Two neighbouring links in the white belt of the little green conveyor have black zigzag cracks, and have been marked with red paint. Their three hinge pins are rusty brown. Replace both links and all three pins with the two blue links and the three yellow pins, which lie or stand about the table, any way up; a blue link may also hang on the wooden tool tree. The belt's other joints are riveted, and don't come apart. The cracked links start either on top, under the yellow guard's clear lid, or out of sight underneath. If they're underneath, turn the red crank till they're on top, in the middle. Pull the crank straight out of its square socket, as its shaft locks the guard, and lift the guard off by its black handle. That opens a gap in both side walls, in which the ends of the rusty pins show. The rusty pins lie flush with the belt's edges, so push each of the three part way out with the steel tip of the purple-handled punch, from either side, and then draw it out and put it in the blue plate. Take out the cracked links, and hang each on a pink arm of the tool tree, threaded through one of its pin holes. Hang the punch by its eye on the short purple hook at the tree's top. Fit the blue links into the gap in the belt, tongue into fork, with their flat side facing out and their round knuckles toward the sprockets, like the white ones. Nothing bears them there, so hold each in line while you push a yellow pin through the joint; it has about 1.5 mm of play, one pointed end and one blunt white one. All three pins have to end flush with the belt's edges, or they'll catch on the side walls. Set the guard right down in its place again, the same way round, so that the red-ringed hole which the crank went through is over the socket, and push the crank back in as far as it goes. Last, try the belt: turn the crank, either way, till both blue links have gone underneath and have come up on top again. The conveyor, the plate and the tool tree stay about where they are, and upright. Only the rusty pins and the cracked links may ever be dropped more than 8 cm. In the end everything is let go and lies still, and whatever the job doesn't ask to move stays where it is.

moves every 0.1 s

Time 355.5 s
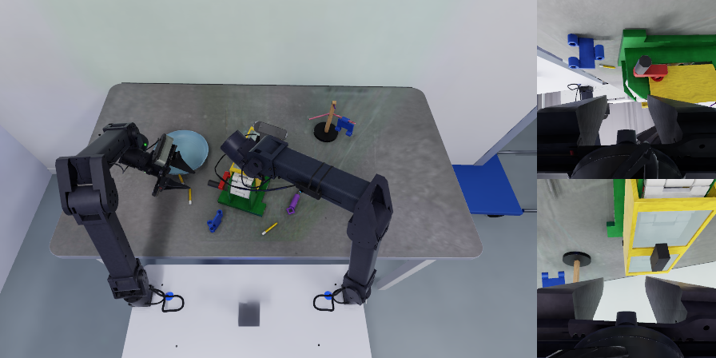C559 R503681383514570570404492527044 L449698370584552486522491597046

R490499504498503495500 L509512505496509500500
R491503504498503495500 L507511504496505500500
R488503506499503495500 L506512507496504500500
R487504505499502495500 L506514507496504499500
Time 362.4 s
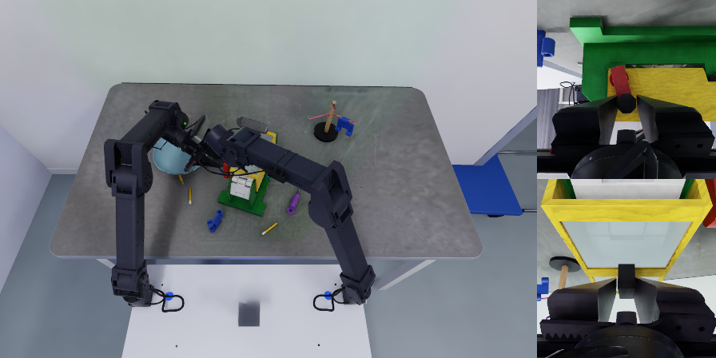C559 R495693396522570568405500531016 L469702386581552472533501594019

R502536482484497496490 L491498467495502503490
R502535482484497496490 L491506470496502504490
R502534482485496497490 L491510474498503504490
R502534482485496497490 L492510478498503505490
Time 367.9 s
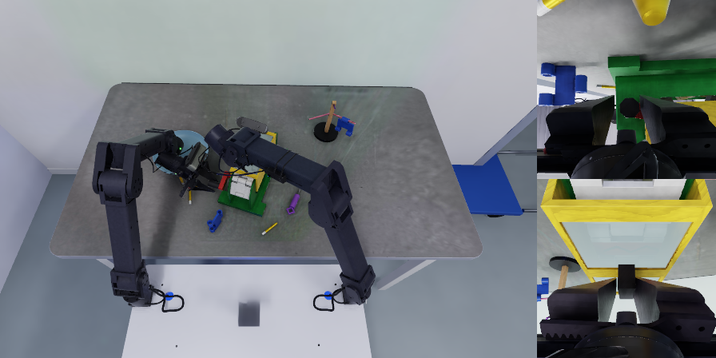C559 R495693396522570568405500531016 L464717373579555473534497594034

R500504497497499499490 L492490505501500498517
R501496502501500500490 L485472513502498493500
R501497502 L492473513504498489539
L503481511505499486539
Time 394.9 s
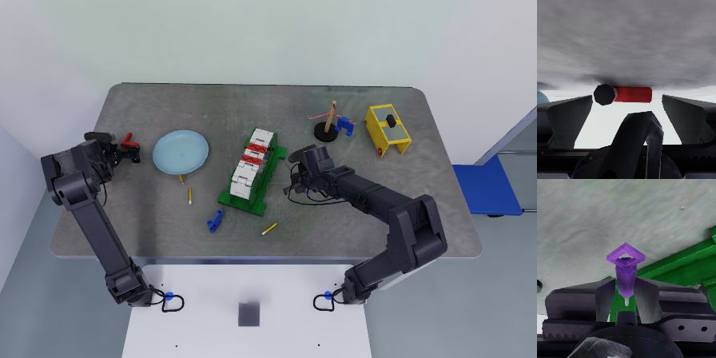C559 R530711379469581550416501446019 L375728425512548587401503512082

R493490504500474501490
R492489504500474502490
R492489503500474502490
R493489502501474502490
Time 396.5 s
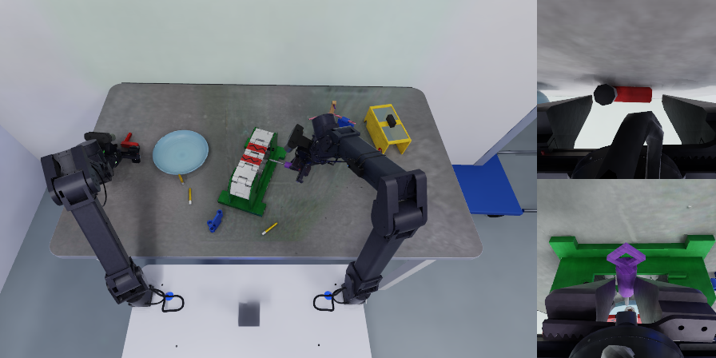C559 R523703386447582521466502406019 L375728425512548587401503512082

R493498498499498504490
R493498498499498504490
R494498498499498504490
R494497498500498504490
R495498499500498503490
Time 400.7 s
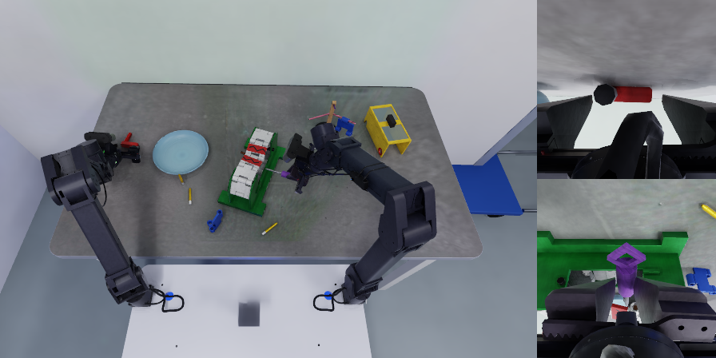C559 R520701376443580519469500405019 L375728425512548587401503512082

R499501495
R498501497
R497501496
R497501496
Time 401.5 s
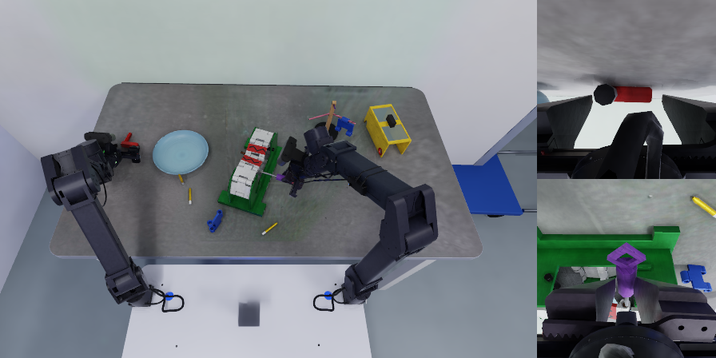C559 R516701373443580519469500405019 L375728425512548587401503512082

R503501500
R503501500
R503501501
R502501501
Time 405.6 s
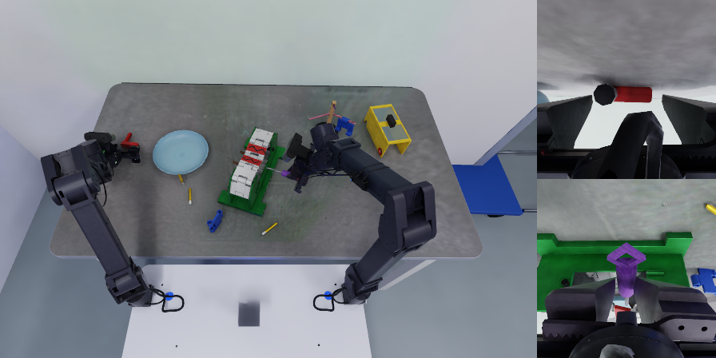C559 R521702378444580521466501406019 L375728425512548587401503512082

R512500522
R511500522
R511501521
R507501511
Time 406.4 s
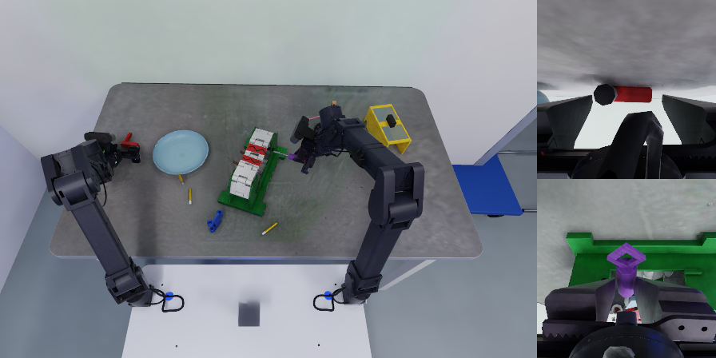C559 R527701393444580521467501406019 L375728425512548587401503512082

R502501504
R500501504
R499501504
R499502503
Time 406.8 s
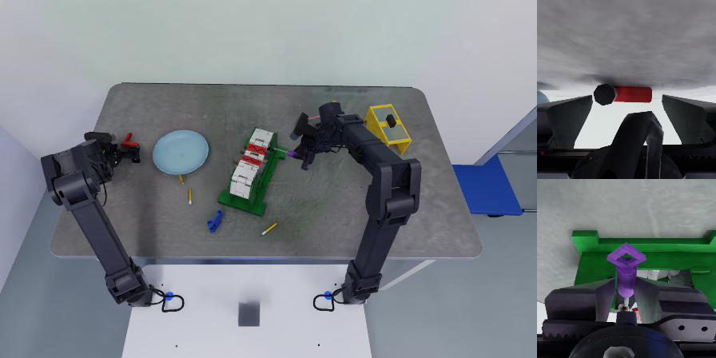C559 R526701396444580521467501406019 L375728425512548587401503512082

R498501503
R498501503
hold
R500502497
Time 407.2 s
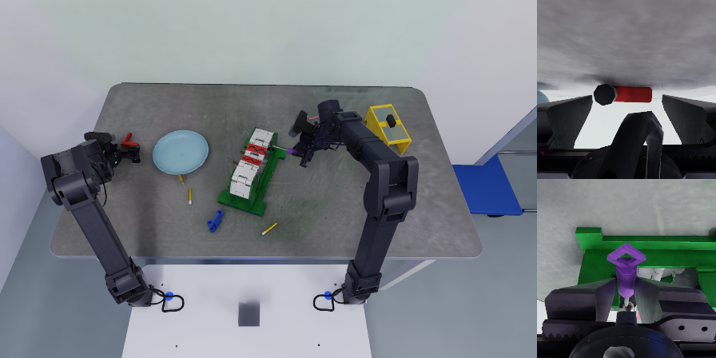C559 R526701398444580521467502406019 L375728425512548587401503512082

R501502496
R501502496
R500502497
R501501499
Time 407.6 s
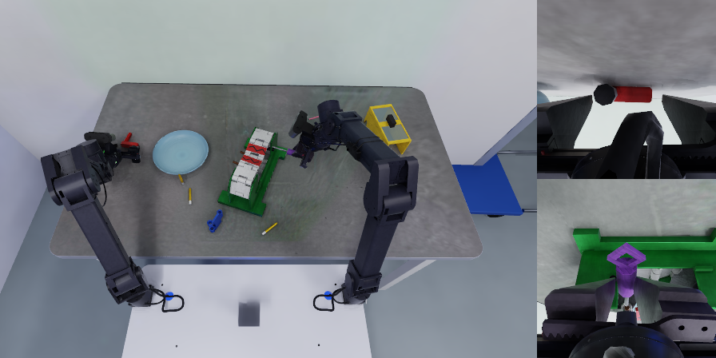C559 R526701398444580520468500405019 L375728425512548587401503512082

hold
hold
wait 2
R497500501
R494500502
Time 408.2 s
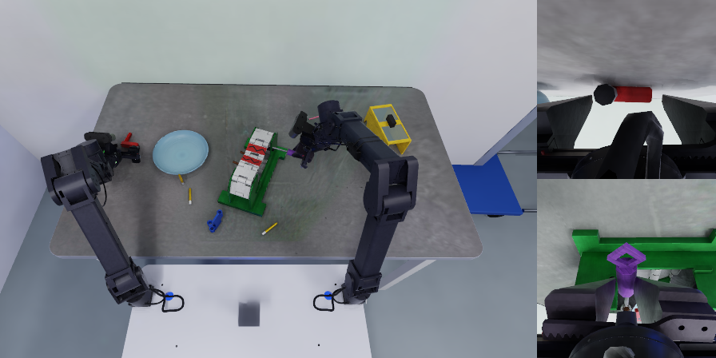C559 R526702397444580519468500405019 L375728425512548587401503512082

R493499502
R493499503
R493500504
R494500504
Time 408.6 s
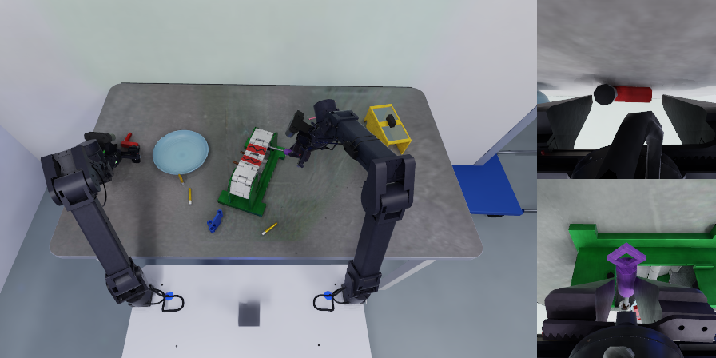C559 R523702398443580518469500405019 L375728425512548587401503512082

R494500504
R494500504
R494500503
R493500503
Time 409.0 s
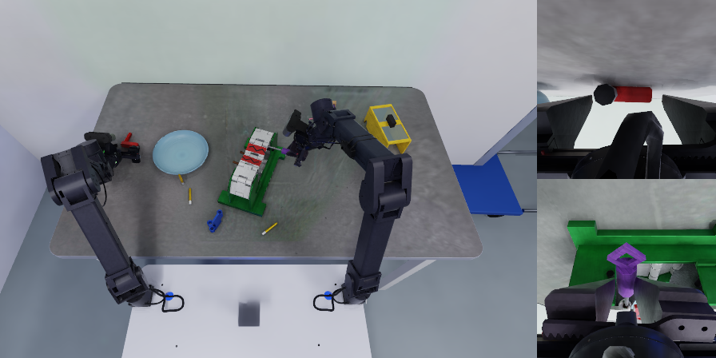C559 R521702399443580518468500405019 L375728425512548587401503512082

R492500504
R492500504
R492500504
R492499504
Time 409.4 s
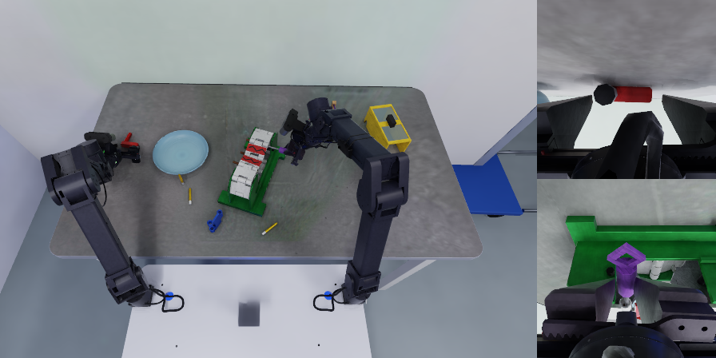C559 R519702400443580518468500405019 L375728425512548587401503512082

R492499503
R495500502
R498500502
R498500502
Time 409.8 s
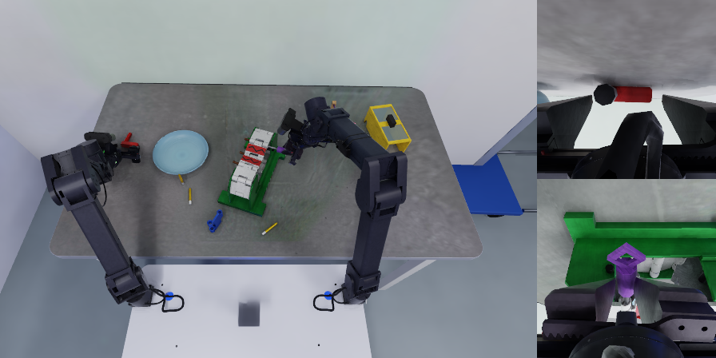C559 R517702400443580518468500405019 L375728425512548587401503512082

hold
hold
hold
hold
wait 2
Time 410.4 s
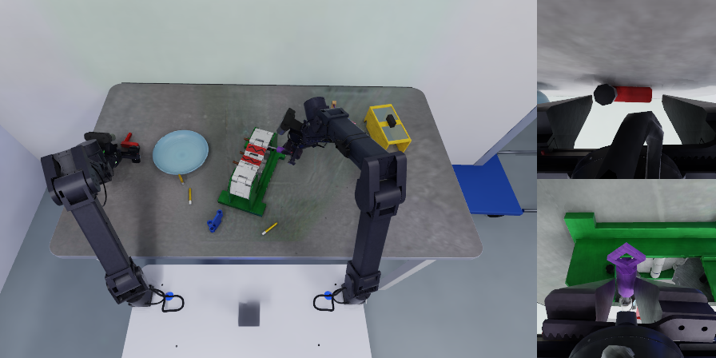C559 R517702400444581519468500405019 L375728425512548587401503512082

hold
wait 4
R511500496
R522500492
R530500489
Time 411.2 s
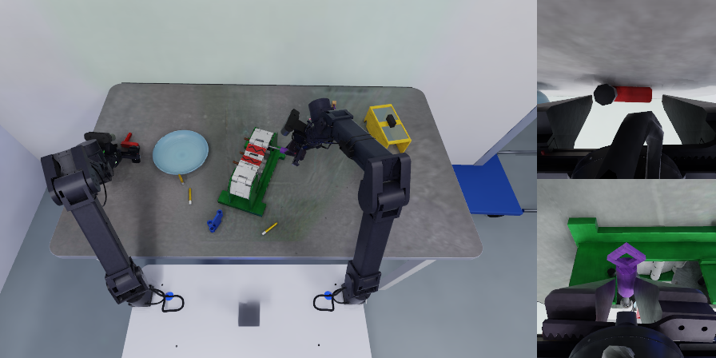C559 R522702399444580520467500406019 L375728425512548587401503512082

R531500488
R528499492502495497490
R526498497504491493490
R521496502507487490490
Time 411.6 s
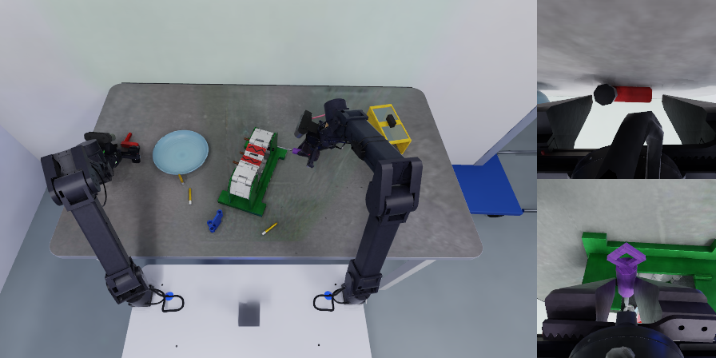C559 R531700399445581520473506404019 L375728425512548587401503512082

R517497505508485487490
R516498507508484486490
R517498507508484486490
R517498506508485486490
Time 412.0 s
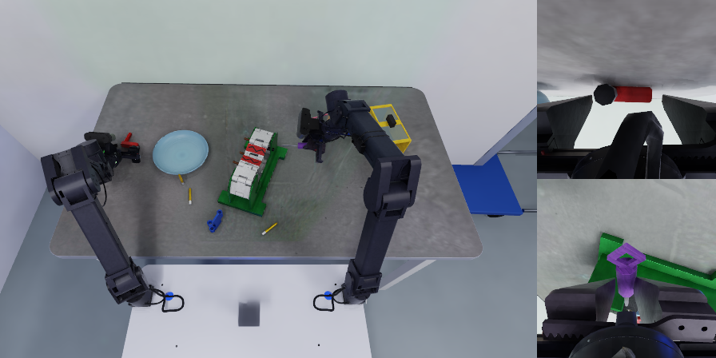C559 R535698403454586522494522403019 L375728425512548587401503512082

R517498506508485486490
R517498507508485486490
R517499507508485486490
R517499507507485486490
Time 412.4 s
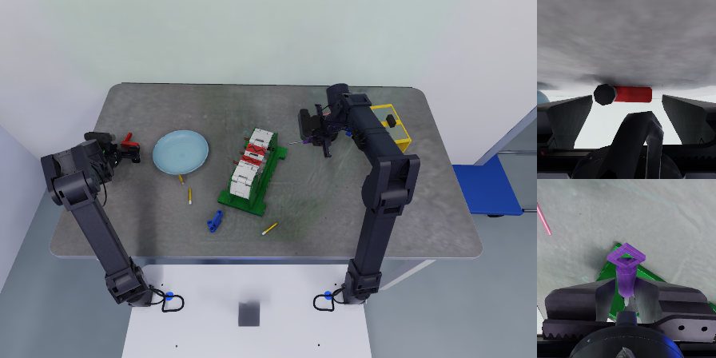C559 R539696408463589526517534407019 L375728425512548587401503512082

R517498507507485485490
R517498507507485485490
R517499507508485486490
R517499507508484486490
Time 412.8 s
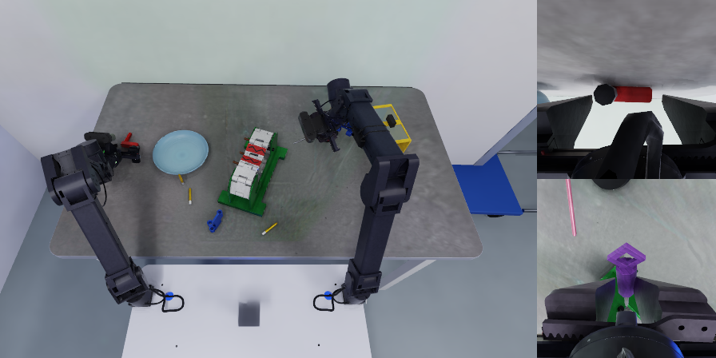C559 R544694412472591531540540418019 L375728425512548587401503512082

R517498508508485486490
R517498509508485486490
R517499509508485486490
R518499510508485485490
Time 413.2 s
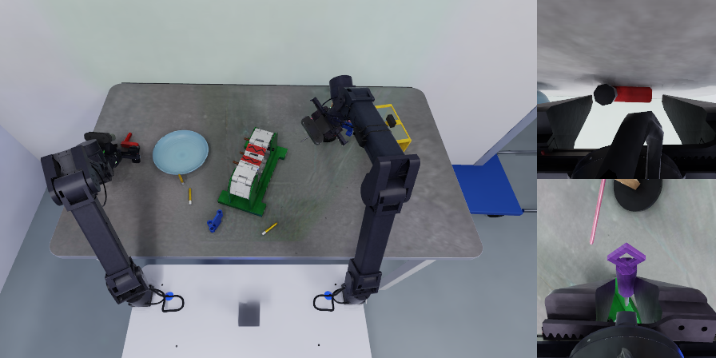C559 R548692417479590538561542433019 L375728425512548587401503512082

R517498510508485485490
R517498510508485486490
R517499509509485486490
R518499509509486485490
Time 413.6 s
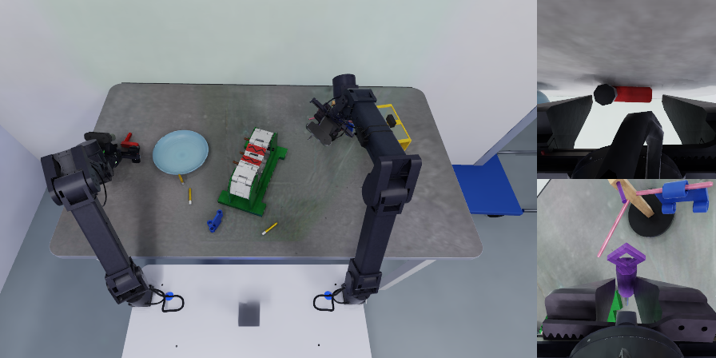C559 R552691421485588546578539452019 L375728425512548587401503512082

R517497510509486485490
R517497510509485485490
R518499509508485485490
R516509508506489488490
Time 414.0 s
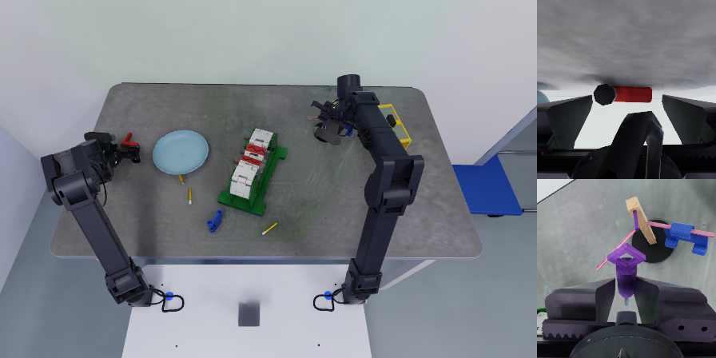C559 R556690426489583554591531472019 L375728425512548587401503512082

R513516506504492491490
R510518504503495493490
R508511501502497495490
R507508503500499497490
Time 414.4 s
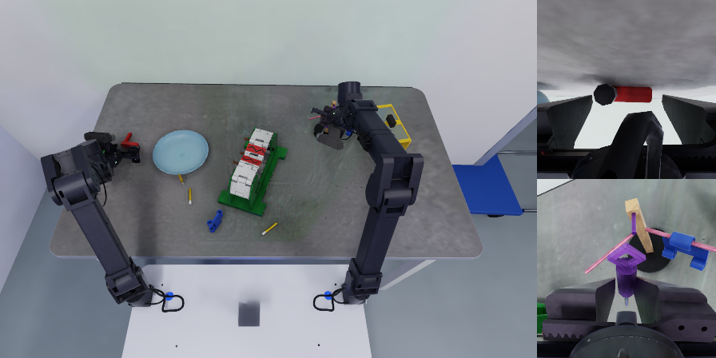C559 R557695428489581557594526480019 L375728425512548587401503512082

R507506505
R507508505
R507509503
R507508503
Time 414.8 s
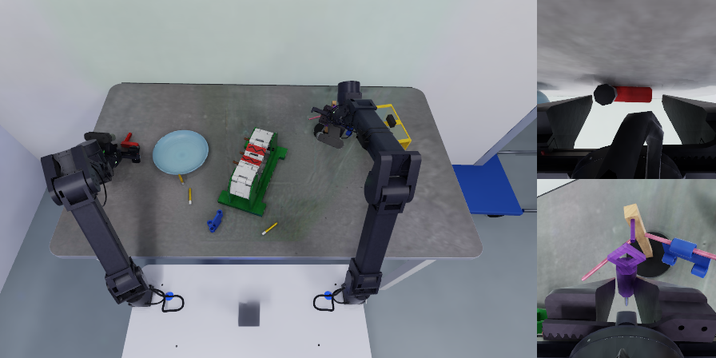C559 R558696431490581558594526480019 L375728425512548587401503512082

R506508503499500498490
R506508503
R506506501
R506503499
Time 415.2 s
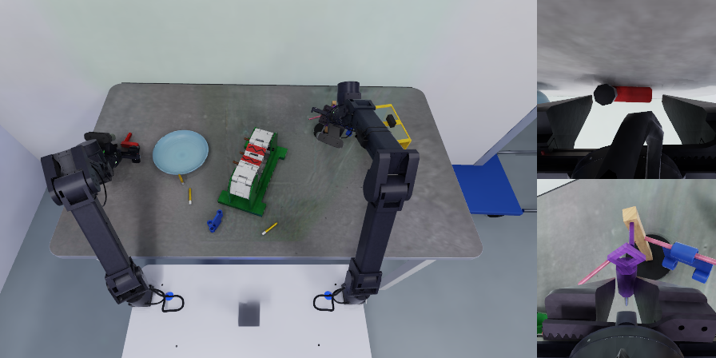C559 R558698432490581558595526481019 L375728425512548587401503512082

R505502498
R505503497
R505504497
R505504497
R504504497
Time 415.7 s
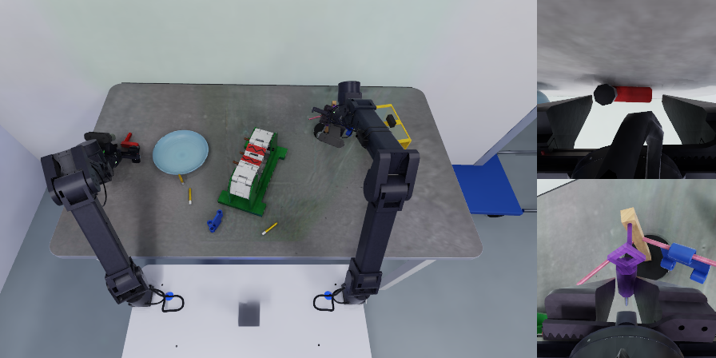C559 R559698432490581558595525481019 L375728425512548587401503512082

R503503498
R502502499
R502501499
hold
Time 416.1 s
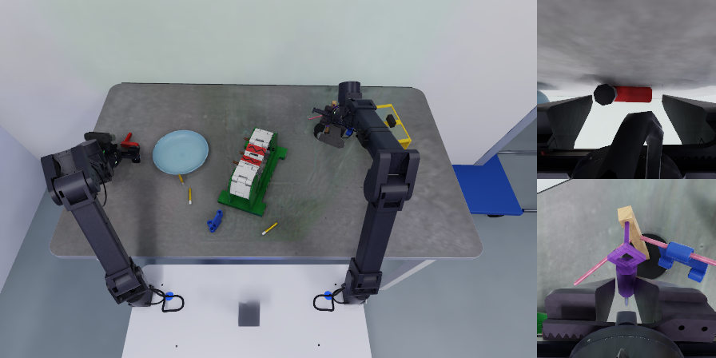C559 R559698432491582557595524480019 L375728425512548587401503512082

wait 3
R500502503
R500503505501500500490
R500503505
R501501507
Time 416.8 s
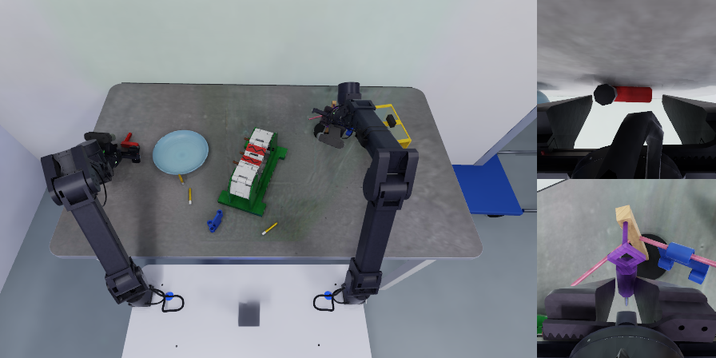C559 R559700433491582557595524480019 L375728425512548587401503512082

R501501508
R500500507
R500501507
R500502508
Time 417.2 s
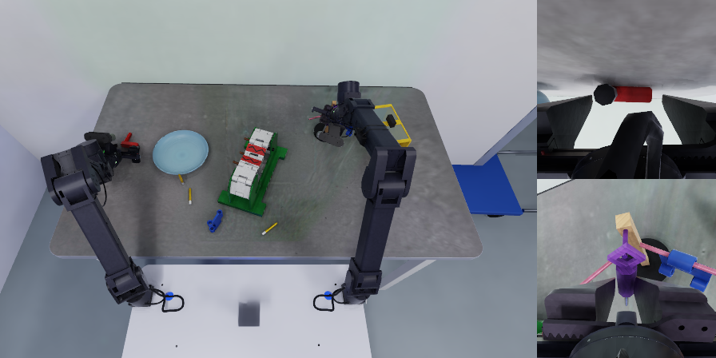C559 R560701436491581557595524480019 L375728425512548587401503512082

R500502506
R500501506
R500501507
R501502506
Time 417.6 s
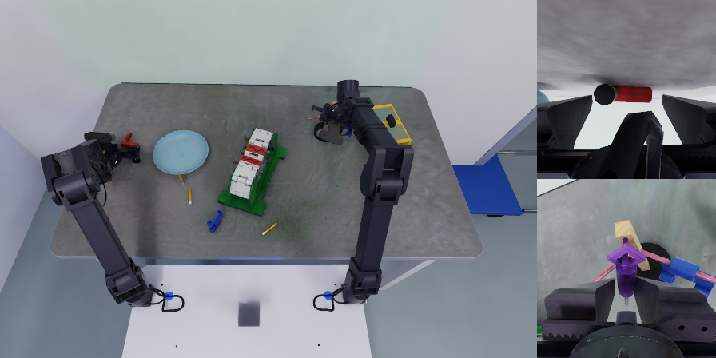C559 R560702438492581558595524480019 L375728425512548587401503512082

R500501503
hold
hold
hold
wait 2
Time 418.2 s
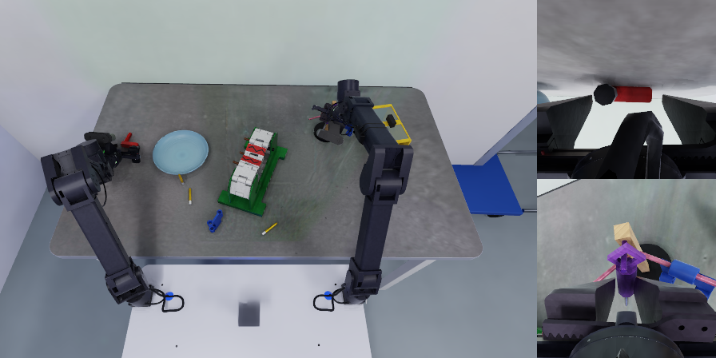C559 R560702438491581558595524480019 L375728425512548587401503512082

hold
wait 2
R500501500501500500490
R499502500
R500501500501500500518
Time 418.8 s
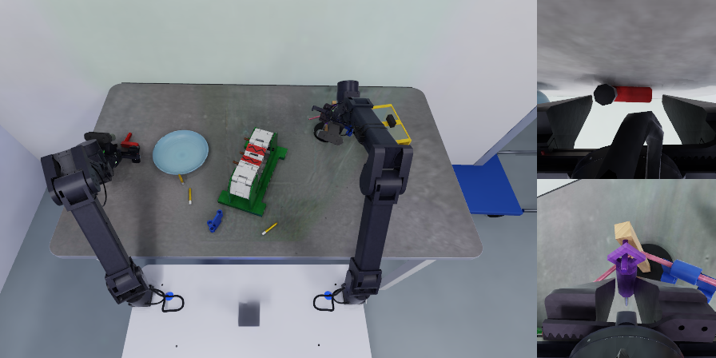C559 R560702439491581558595525480021 L375728425512548587401503512082

R500500499500501500518
R500499499500501500512
hold
hold
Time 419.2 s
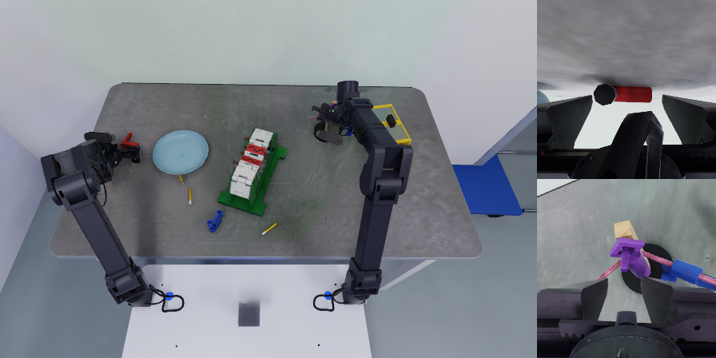C559 R560702438491581558595525480035 L375728425512548587401503512082

hold
hold
hold
hold
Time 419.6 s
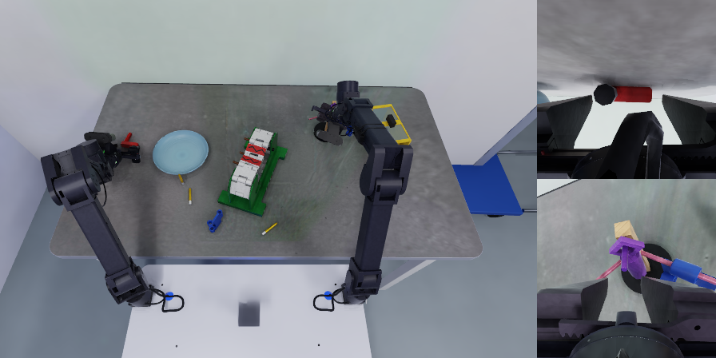C559 R560702438491581558595524480035 L375728425512548587401503512082

R503487490499501501500
R504473479499502503500
R507469477497508507500
R509476479494513511500
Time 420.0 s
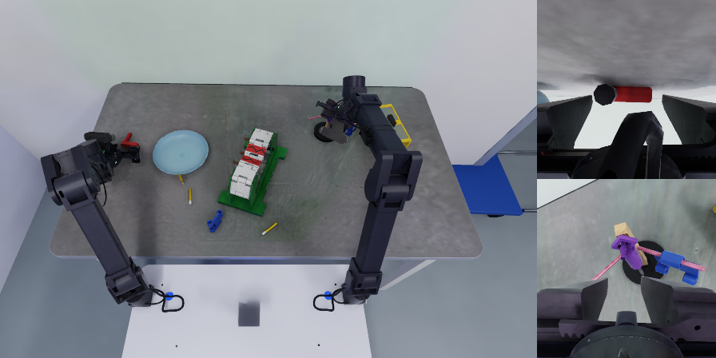C559 R562692432491581558592529473035 L375728425512548587401503512082

R509489483491515514500
R508493486490516515500
R507494490491516515500
R506497490491516515500
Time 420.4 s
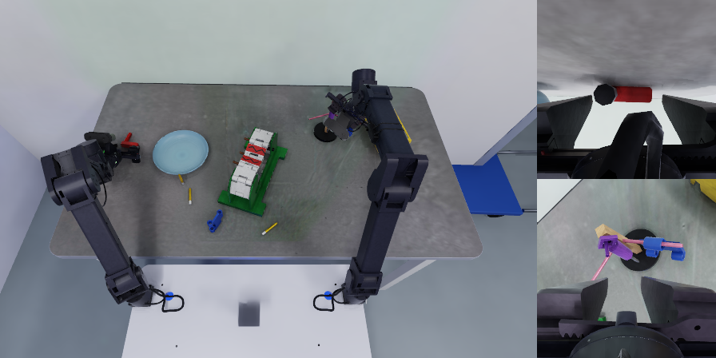C559 R566688428489585551579539452035 L375728425512548587401503512082

R506499490491516515500
R506498491491516516500
R506497492491516516500
R505497491491516516500
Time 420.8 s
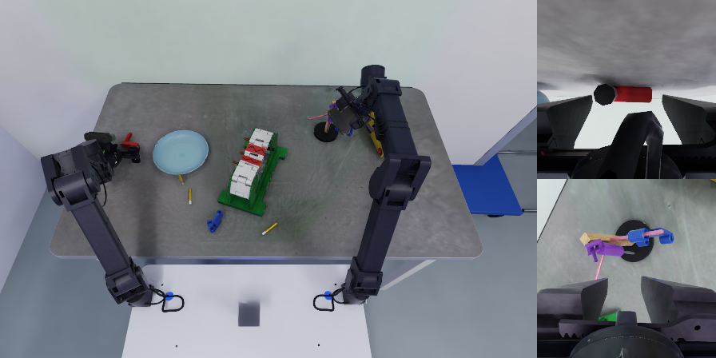C559 R569686425484588545559545433035 L375728425512548587401503512082

R505497490491516515500
R505497491491516515500
R505498492491516516500
R505499492491516516500
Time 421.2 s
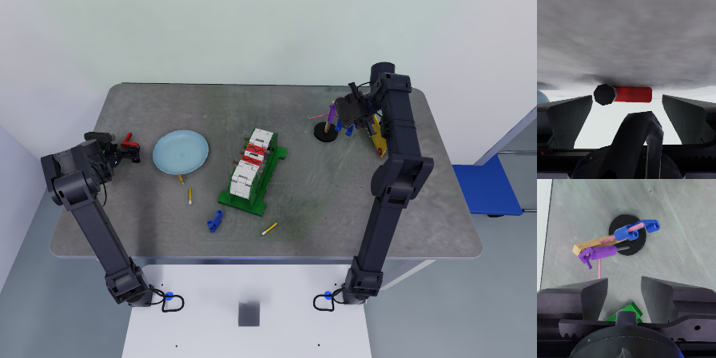C559 R572684422478589541536546419035 L375728425512548587401503512082

R505499492491516516500
R504498493491516516500
R504499493491516516500
R504500493491516516500
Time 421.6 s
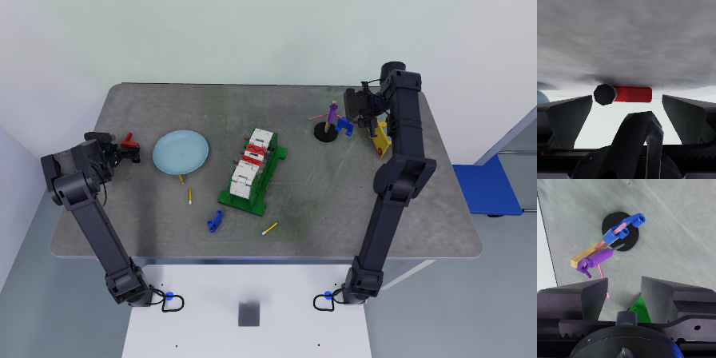C559 R575683420471588537510541409035 L375728425512548587401503512082

R505500494491516516500
R505500495492516516500
R504500495492516516500
R504500496492516516500
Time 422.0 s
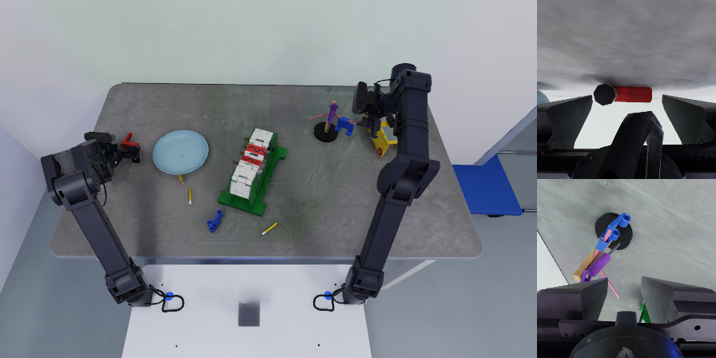C559 R578683418464586536484532407035 L375728425512548587401503512082

R504501496492516517500
R505501496492516517500
R505502497492516516500
R504503498492516516500
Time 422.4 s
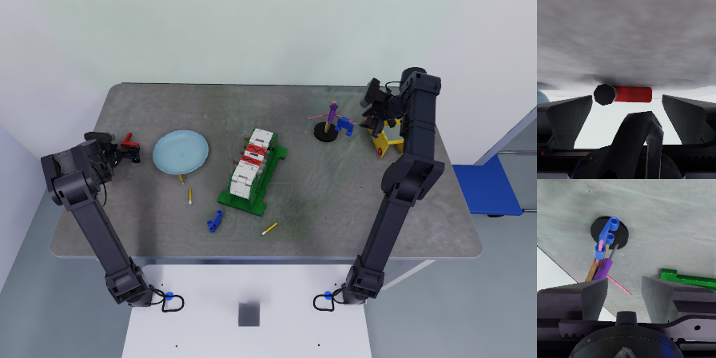C559 R581683417456583536460517410035 L375728425512548587401503512082

R504507501492516516500
R505511503492516516500
R505519508493514515500
R505525512495513513500
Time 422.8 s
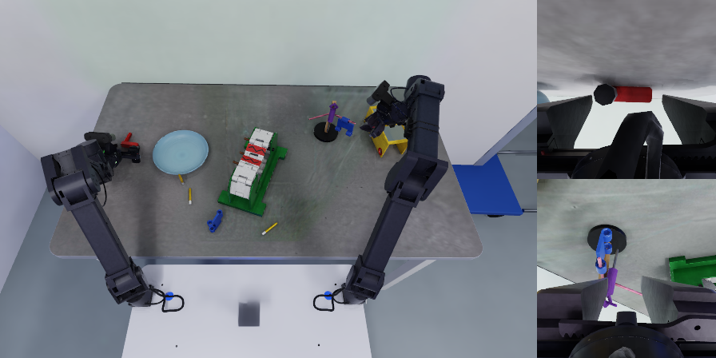C559 R583689418450579536441500419035 L375728425512548587401503512082

R503527515497509509500
R502526517499505506500
R500524516500503505500
R500521513500502504500
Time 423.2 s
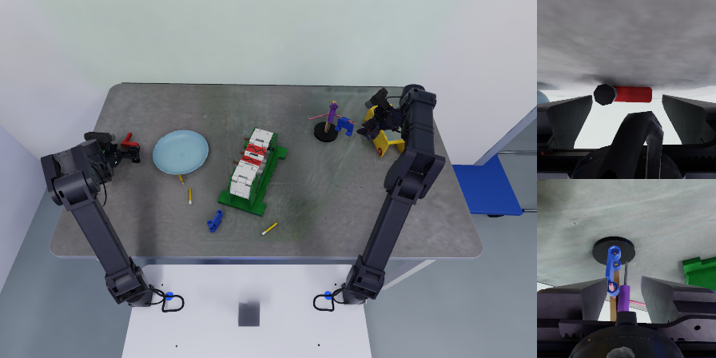C559 R584699423449577537435493424035 L375728425512548587401503512082

R500516511501501503500
R500508507
R499507506
R499508506
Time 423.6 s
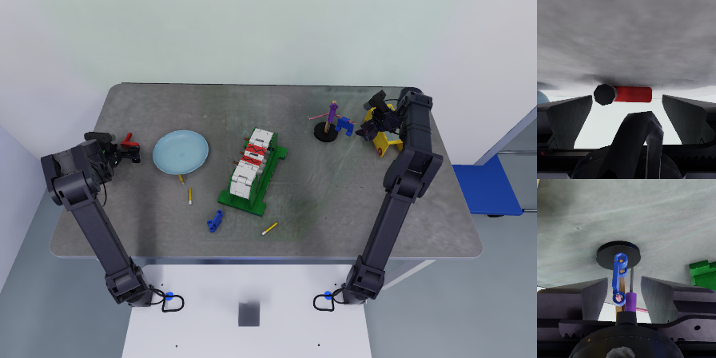C559 R584703425449577538435493425035 L375728425512548587401503512082

R499509506
R499507505
R499506505
R499506506501500503500
